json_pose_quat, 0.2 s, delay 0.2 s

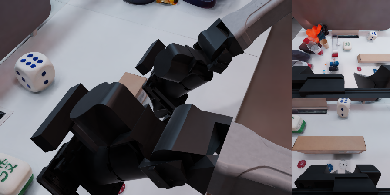R 352 -39 66, 64 2 -76, 1 -100 -1, 24. L 338 308 253, 74 2 -67, 2 -100 0, 74. Camera 125 545 779, 29 -63 -73, -91 -41 0
{"right": {"position": [0.352, -0.039, 0.066], "rotation": [0.008, -0.939, -0.002, -0.343], "gripper": 0.024}, "left": {"position": [0.338, 0.308, 0.253], "rotation": [0.004, -0.914, -0.011, -0.406], "gripper": 0.074}}

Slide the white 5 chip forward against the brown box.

{"right": {"position": [0.348, -0.041, 0.051], "rotation": [-0.008, -0.943, -0.001, -0.333]}}
